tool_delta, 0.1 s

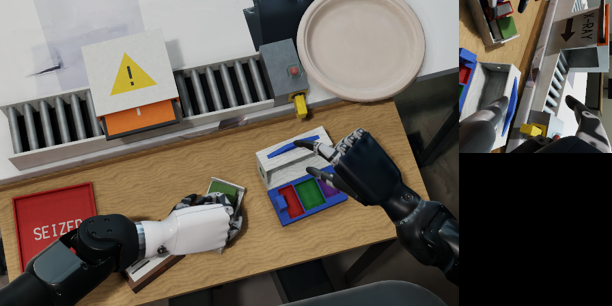R 113 1042 338, -81 47 35, -34 -86 37, 58, tips -17 73 179, -18 148 188, -23 86 125, -40 84 125, -57 84 117. L -22 1125 289, 22 76 61, 95 -1 -32, 68, tips 21 80 170, 21 166 174, 26 105 118, 46 107 114, 62 108 107. Camera 1121, 0 95 32, 100 0 0

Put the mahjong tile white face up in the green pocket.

R500500500500500500498t500500500i500500500 L500502500500500501497t500500500
